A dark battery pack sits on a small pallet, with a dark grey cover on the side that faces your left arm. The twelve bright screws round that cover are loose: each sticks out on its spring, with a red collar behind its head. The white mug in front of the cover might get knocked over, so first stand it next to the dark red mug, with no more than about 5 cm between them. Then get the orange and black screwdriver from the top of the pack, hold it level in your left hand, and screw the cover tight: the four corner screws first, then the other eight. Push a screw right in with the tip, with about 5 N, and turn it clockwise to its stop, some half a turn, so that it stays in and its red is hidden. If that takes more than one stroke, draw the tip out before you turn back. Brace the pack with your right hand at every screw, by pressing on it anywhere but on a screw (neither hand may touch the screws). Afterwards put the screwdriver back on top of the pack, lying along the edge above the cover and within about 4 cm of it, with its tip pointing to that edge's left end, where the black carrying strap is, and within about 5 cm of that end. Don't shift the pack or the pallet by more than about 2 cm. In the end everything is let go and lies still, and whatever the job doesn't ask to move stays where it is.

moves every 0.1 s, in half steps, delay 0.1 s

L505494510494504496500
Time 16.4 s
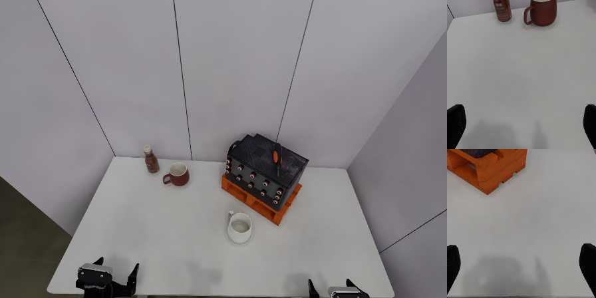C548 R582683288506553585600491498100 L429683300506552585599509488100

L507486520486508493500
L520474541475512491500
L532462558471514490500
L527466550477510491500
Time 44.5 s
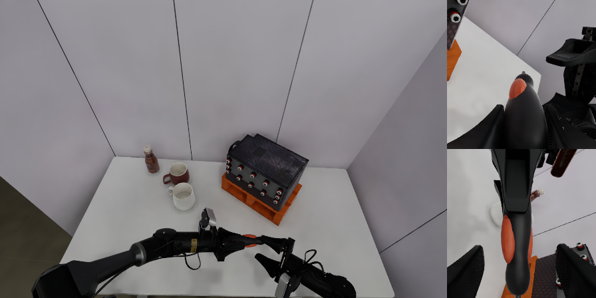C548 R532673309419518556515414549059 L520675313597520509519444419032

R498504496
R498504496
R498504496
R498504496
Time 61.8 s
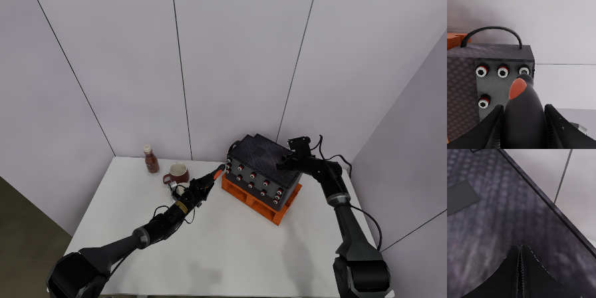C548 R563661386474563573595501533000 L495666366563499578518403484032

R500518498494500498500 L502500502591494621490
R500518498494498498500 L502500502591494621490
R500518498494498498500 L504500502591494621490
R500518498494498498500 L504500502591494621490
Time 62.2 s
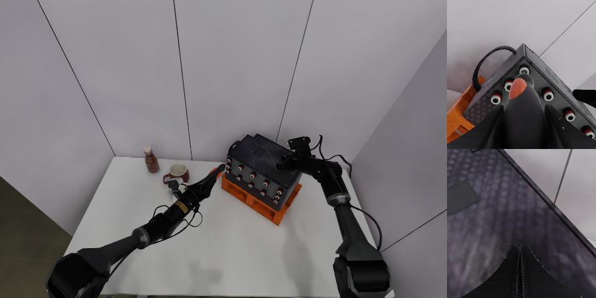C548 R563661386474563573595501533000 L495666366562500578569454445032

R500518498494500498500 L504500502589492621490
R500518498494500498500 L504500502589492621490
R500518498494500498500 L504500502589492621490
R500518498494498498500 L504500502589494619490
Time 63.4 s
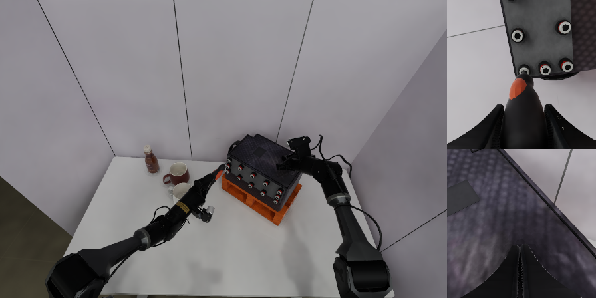C548 R563661386474563573595501533000 L495666366558499581474594520032

R500518498494500498500 L489504487511500513490
R500518498494500498500 L476504469
R500518498494500498500 L476520471493504488490
R500518498494498498500 L479534481484506475490
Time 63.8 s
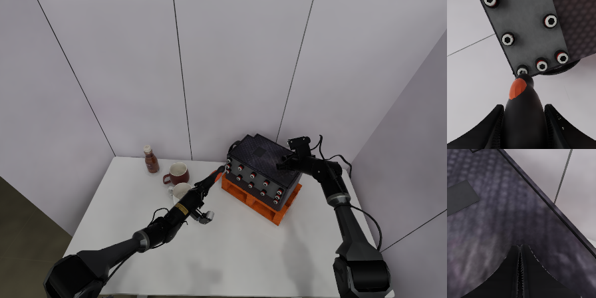C548 R563661386474563573595501533000 L493669362560500580473594521032

R500518498494498498500 L484546493482508467490
R500518498494498498500 L482554499482506471490
R500518498494500498500 L484556501485504479490
R500518498494500498500 L484548499489502483490
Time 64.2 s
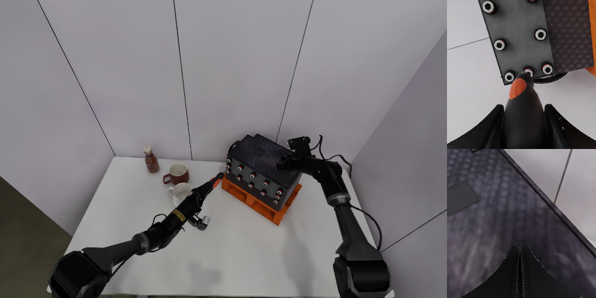C548 R563661386474563573595501533000 L492676362563498578486598514032

R500518498494500498500 L484538501491502485490
R500518498494498498500 L486532501493500486490
R500518498494498498500 L486526499493500490490
R500518498494498498500 L488516499470502460490
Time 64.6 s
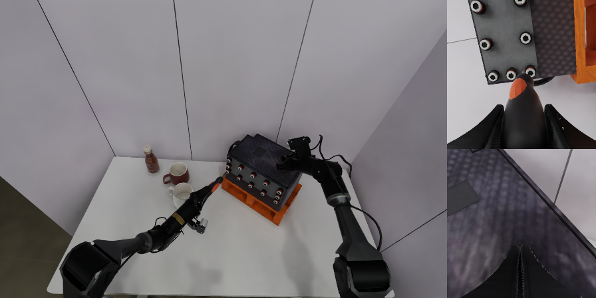C548 R563661386474563573595501533000 L492681362563497577492599510032

R500518498494500498500 L488508499444504429490
R500518498494500498500 L488504499424506404490
R500518498494500498500 L488502499418506397490
R500518498494498498500 L488504501414506395490
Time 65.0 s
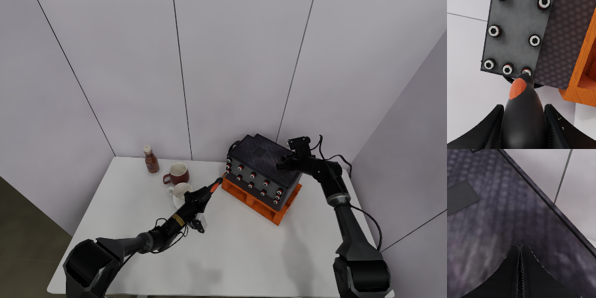C548 R563661386474563573595501533000 L492682362564497577533591476032

R500518498494498498500 L490504501414506395490
R500518498494498498500 L490506501414506395490
R500518498494500498500 L490506499414506397490
R500518498494500498500 L488506501414506395490
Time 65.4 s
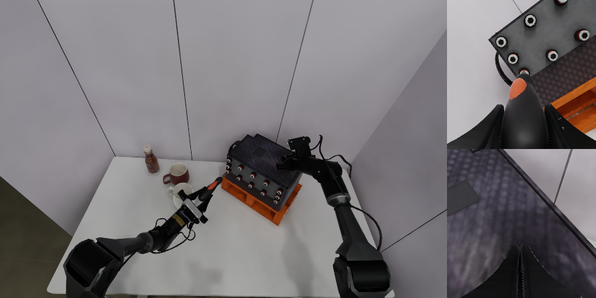C548 R563661386474563573595501533000 L491682362564497577572540443032

R500518498494500498500 L488506501414506395490
R500518498494498498500 L488506501414506395490
R500518498494498498500 L490504499414506395490
R500518498494498498500 L490504499414506395490
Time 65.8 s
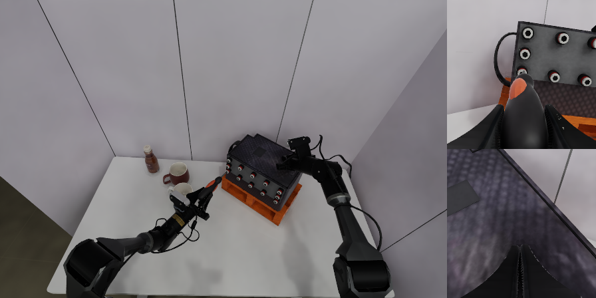C548 R563661386474563573595501533000 L491682362564497577572467439032

R500518498494500498500 L488504499414506397490
R500518498494500498500 L490504499414506397490
R500518498494500498500 L490504499414506397490
R500518498494498498500 L490504499416506397490
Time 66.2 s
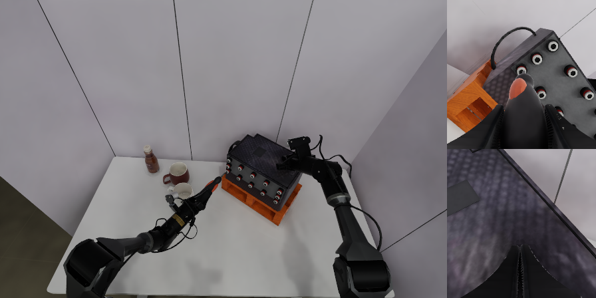C548 R563661386474563573595501533000 L491682362564497577534411469032

R500518498494498498500 L490504499416506397490
R500518498494498498500 L494502502435504422490
R500518498494500498500 L498502506455502447490
R500518498494500498500 L500500508472500468490
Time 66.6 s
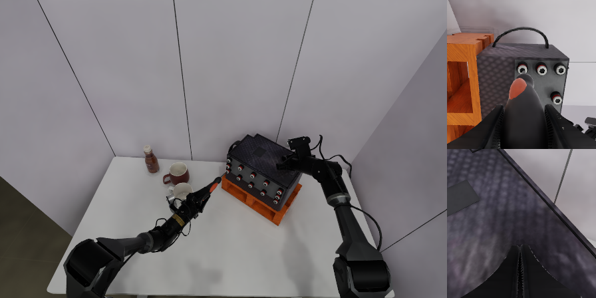C548 R563661386474563573595501533000 L491682362564497577486401508032

R500518498494500498500 L505500512481498479490
R500518498494498498500 L507500512485498485490
R500518498494498498500 L503502510491498490490
R500518498494498498500 L496502506494498494490
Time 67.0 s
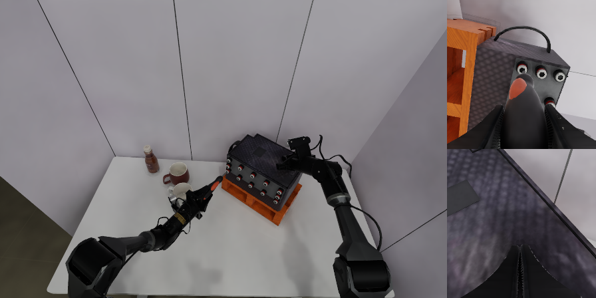C548 R563661386474563573595501533000 L493682364564497577479403514032

R500518498494500498500 L494502504
R500518498494500498500 L494500504
R500518498494500498500 L494500504
R500518498494498498500 L494500504
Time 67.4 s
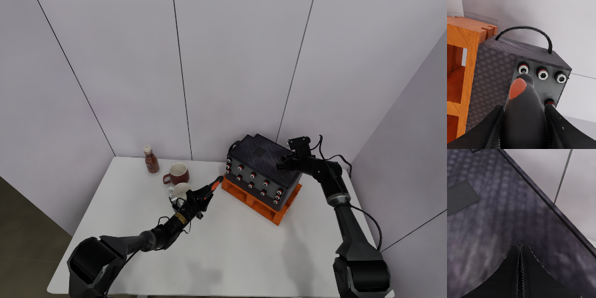C548 R563661386474563573595501533000 L493682364564497577478404515032

R500518498494498498500 L494500502
R500518498494498498500 L494500502
R500518498494500498500 L496500502
R500518498494500498500
R500518498494500498500
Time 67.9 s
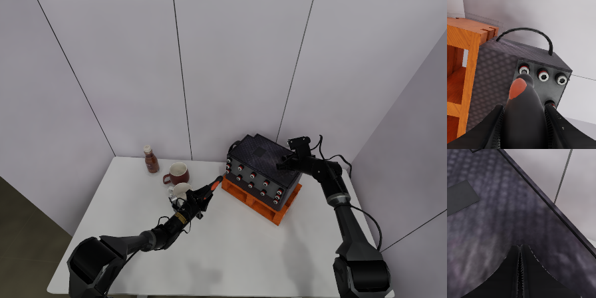C548 R563661386474563573595501533000 L493682364563498578477404516032

R500518498494498498500
R500518498494498498500
R500518498494498498500 L502498500
R500518498494500498500 L502500502502502502490
R500518498494500498500 L504500504
R500518498494500498500 L508498506
R500518498494498498500 L508500504
R500518498494498498500 L506504502
